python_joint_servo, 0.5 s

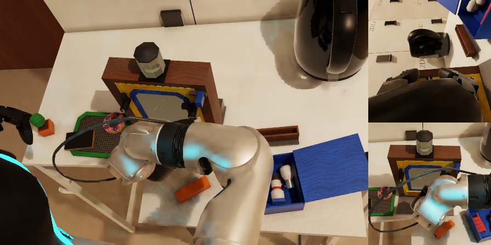R joints -81 -18 83 1 -55 -51 66, 294 -35 142, 72 -68 -9, -4 9 -100, 35, tips -30 62 127, -28 105 123, -56 44 54. L joints -25 116 -62 -4 -25 -32 5, 212 268 169, -15 -32 -94, 92 -40 -1, 27, tips 7 67 131, 3 101 133, 43 41 59. Camera 22 -196 708, 44 27 -86, 21 -96 -20
right.servo_j([-1.417, -0.318, 1.456, 0.014, -0.952, -0.889, 1.157])
right.gripper.move(0.035)
right.move_thumb(-0.030, 0.062, 0.127)
right.move_index(-0.028, 0.105, 0.123)
right.move_middle(-0.056, 0.044, 0.054)
left.servo_j([-0.433, 2.032, -1.074, -0.078, -0.431, -0.557, 0.085])
left.gripper.move(0.027)
left.move_thumb(0.007, 0.067, 0.131)
left.move_index(0.003, 0.101, 0.133)
left.move_middle(0.043, 0.041, 0.059)

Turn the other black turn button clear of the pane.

right.servo_j([-1.462, -0.196, 1.510, 0.163, -1.023, -0.966, 1.087])
right.gripper.move(0.032)
right.move_thumb(-0.030, 0.061, 0.127)
right.move_index(-0.029, 0.106, 0.123)
left.servo_j([-0.432, 2.034, -1.075, -0.084, -0.431, -0.557, 0.088])
left.gripper.move(0.034)
left.move_thumb(0.007, 0.068, 0.131)
